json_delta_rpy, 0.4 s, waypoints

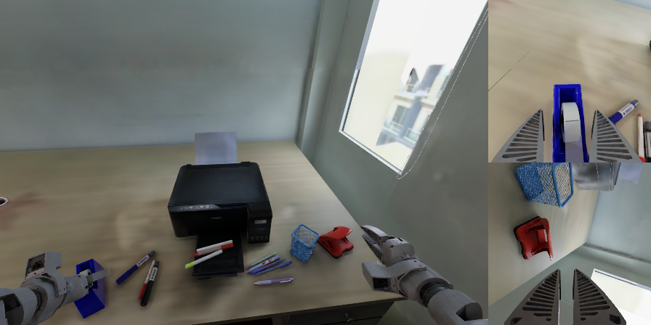R 471 -368 161, 93 -6 -37, 37 22 90, 24. L 386 500 52, 61 19 -77, 42 -90 12, 89. Base. Camera 46 28 675, 86 -1 -51, -1 -100 0

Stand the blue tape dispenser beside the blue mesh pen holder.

{"right": {"position": {"x": -11.1, "y": -2.4, "z": 4.1}, "rotation": {"roll": 0.3, "pitch": 1.1, "yaw": 0.0}}, "left": {"position": {"x": 2.5, "y": 0.4, "z": -0.5}, "rotation": {"roll": -0.2, "pitch": 0.0, "yaw": 0.1}, "grip": 0.75}, "base": {"forward": 0.0, "left": 0.0, "turn_left": -0.1}}
